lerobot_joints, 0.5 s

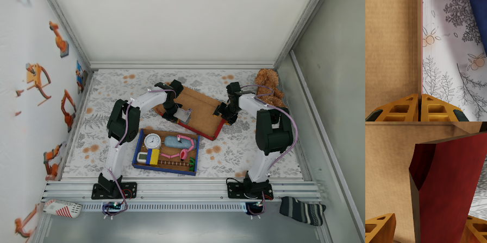R joints 11 106 70 -42 -14 39, 359 -203 47, 15 28 -95, -44 -84 -31, 54. L joints -35 129 103 -61 15 86, 351 26 38, -9 -27 -96, -87 48 -5, 2. Camera -179 -1 946, 50 0 -87, 0 -100 0
{"right_j1.pos": 11.4, "right_j2.pos": 105.7, "right_j3.pos": 69.8, "right_j4.pos": -42.3, "right_j5.pos": -14.4, "right_j6.pos": 39.2, "right_grip.pos": 58, "left_j1.pos": -35.3, "left_j2.pos": 128.9, "left_j3.pos": 103.4, "left_j4.pos": -61.2, "left_j5.pos": 15.1, "left_j6.pos": 85.8, "left_grip.pos": 3}

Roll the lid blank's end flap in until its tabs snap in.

{"right_j1.pos": 14.7, "right_j2.pos": 106.2, "right_j3.pos": 86.0, "right_j4.pos": -63.5, "right_j5.pos": -2.2, "right_j6.pos": 34.5, "right_grip.pos": 65, "left_j1.pos": -34.8, "left_j2.pos": 129.9, "left_j3.pos": 105.3, "left_j4.pos": -61.4, "left_j5.pos": 13.6, "left_j6.pos": 84.7, "left_grip.pos": 0}
